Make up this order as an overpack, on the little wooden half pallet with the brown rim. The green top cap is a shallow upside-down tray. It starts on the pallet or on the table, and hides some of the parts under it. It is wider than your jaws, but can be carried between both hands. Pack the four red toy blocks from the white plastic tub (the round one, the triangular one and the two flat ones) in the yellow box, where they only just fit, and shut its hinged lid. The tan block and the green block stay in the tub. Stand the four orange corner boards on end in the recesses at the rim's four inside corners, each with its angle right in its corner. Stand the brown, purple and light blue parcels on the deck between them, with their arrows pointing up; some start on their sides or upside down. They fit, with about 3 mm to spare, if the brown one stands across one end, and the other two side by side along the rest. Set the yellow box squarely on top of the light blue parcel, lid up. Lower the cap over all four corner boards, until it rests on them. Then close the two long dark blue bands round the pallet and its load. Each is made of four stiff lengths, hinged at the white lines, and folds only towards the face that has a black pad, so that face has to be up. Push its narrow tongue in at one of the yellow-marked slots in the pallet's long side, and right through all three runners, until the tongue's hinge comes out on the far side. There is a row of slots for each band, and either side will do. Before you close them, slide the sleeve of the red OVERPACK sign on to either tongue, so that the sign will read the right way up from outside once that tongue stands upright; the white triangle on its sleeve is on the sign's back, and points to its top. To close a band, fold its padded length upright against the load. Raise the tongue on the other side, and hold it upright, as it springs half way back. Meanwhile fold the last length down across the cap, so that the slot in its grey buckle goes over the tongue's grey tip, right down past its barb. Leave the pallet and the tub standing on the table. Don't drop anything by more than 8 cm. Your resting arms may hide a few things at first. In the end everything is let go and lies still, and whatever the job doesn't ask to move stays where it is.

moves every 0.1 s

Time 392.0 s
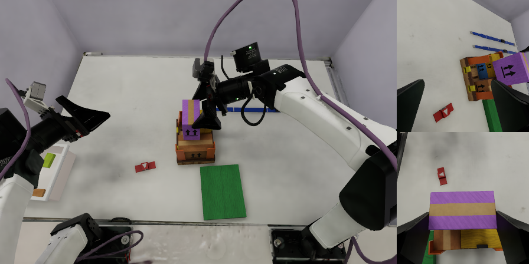C563 R493629326409542495497507600086 L425628325545530584574435484092

R511495487505498504490
R507501492503499502490
R496501501503498501490
R490500505503498501490
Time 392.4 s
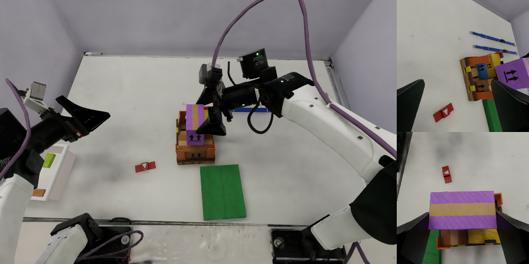C563 R496629323409541494497507600086 L425628325545530584574435484092

R489497506504498501490
R489500510504499500490
R489501513504500499490
R490501512504500499490
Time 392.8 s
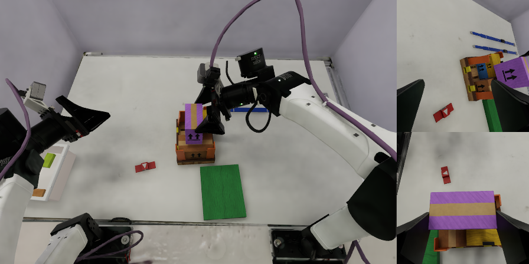C563 R494630324409541494496507600086 L425628325545530584574435484092

R491502513504500499490
R493503513504501498490
R493503514504501498490
R493502514504502498490
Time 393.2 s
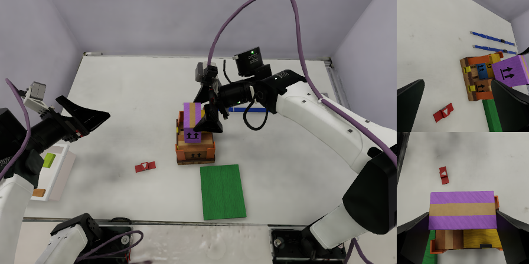C563 R494631326409541494496507600086 L425628325545530584574435484092

R493501515505502498490
R494500513505502498490
R494499512505501499490
R495499510505501499490
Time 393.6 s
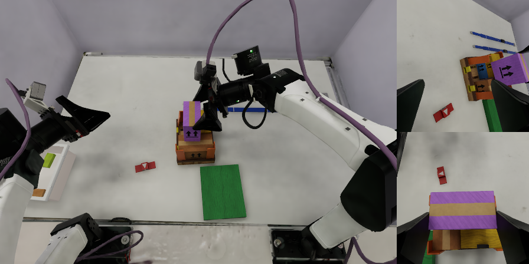C563 R493631327409542494497507600086 L425628325545530584574435484092

R495500509504501499490
R495500509504501499490
R495500509504501499490
R495500508504501499490
R497500505503501499490
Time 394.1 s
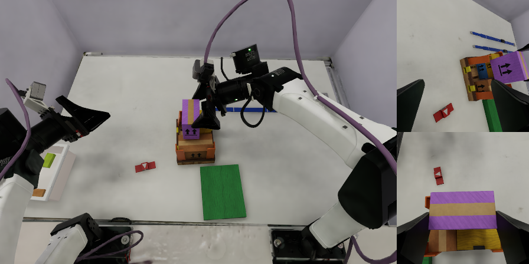C563 R492631329409542496498505600086 L425628325545530584574435484092

R498500503
hold
hold
hold
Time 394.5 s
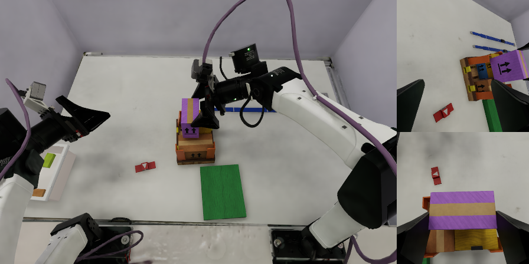C563 R492631329410543497499503600086 L425628325545530584574435484092

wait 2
R499500500
R498500501
R497500502500499500490
R496500502
R496500502
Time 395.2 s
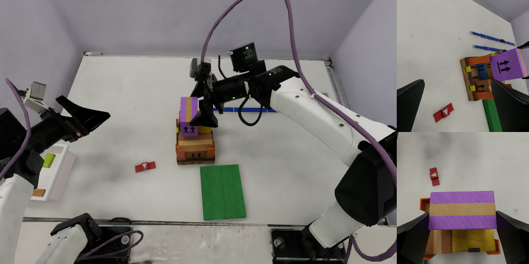C563 R491631330410543497498502600086 L425628325545530584574435484092

R497501500
R497501500500499500490
R497501501
R497501501
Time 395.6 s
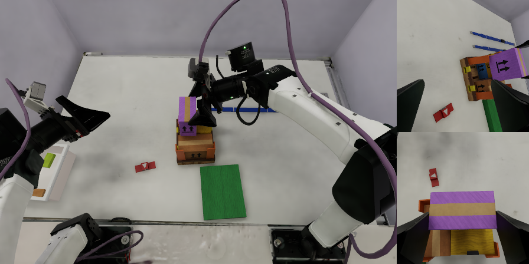C563 R490631331410543497497502600086 L425628325545530584574435484092

R496500502
R497500501
R496500502
R497501502499499500490
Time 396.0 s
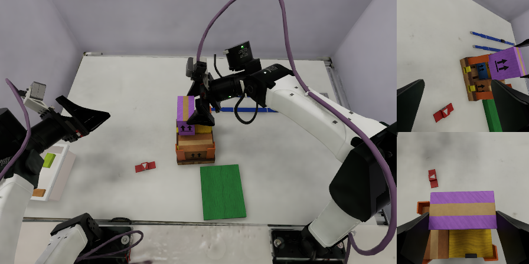C563 R489631332410543496497502600086 L425628325545530584574435484092

R497501502
R497501502
R497501500
R497500499
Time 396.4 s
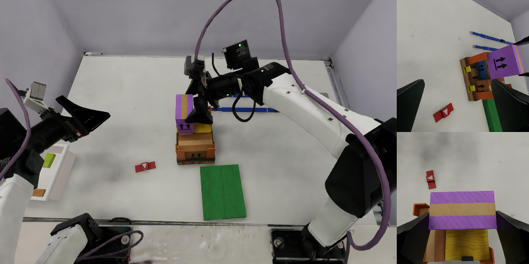C563 R488631333410542496496501600086 L425628325545530584574435484092

R497500499499499500490
R498501499
R500501498
R500501498
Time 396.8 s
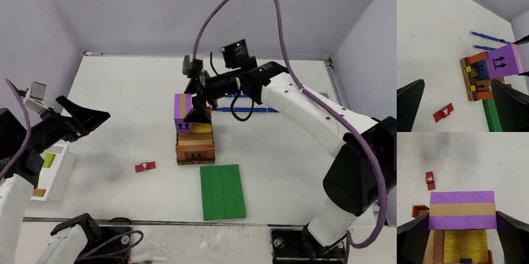C563 R487631334409542496496501600086 L425628325545530584574435484092

R501501497
R501501497
R501501498
R501501497
R501501498
R501501498
R501501498
R501500498
hold
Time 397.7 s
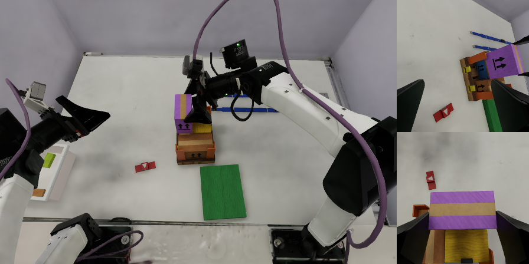C563 R487631333410543496496502600086 L425628325545530584574435484092

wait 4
R499499500
R498499501
R498499502
R497499503
R497500504
